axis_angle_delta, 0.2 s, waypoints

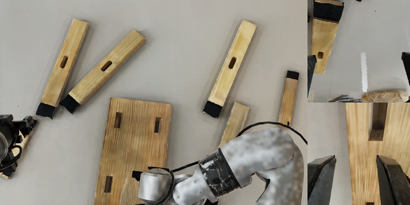R 187 -12 63, 15 -3 -99, 16 99 -1, 28. L 308 260 112, 50 1 -87, -1 100 0, 56. Camera 91 0 948, 28 -1 -96, -4 -100 0

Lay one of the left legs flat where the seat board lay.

right position: -1.1 0.4 0.2; rotation: 0.46 0.88 -0.13 1.4; gripper: 2.9
left position: 0.0 0.0 0.0; gripper: 5.6
